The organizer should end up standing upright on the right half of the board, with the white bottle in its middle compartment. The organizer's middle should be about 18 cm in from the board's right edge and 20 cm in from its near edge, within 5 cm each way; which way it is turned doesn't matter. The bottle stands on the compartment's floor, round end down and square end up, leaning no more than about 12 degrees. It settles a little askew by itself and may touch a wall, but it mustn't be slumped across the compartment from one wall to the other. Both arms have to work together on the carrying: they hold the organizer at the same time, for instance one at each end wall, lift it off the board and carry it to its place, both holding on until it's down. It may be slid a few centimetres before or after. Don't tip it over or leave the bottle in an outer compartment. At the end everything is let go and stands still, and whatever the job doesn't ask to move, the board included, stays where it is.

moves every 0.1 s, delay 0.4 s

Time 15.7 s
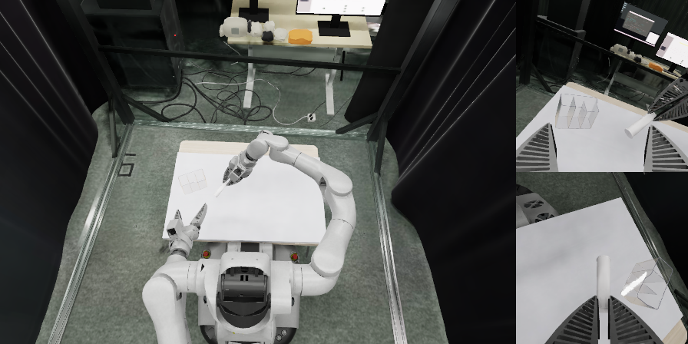C559 R469821427454589498420460545012e572750375 L437812391503537593595469509119e446767228

R468499509514485496490
R468500509514485496490
R469500508513485496490
R470501508513485495490
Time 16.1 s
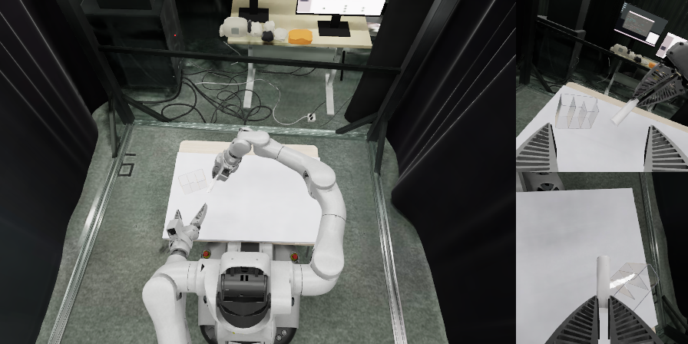C559 R457819433461592507411460520012e558743378 L437812391503537593595469509119e446767228

R471501507513486495490
R470501507513485496490
R472501507513485496490
R475501506513486495490
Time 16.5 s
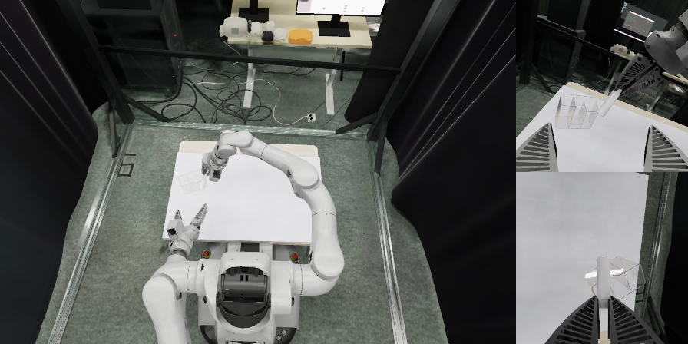C559 R445819439464592518407465493012e545741378 L437812391503537593595469509119e446767228

R483500502508491497490
R486500501507492498490
R487502504508491497490
R487502503508491497490
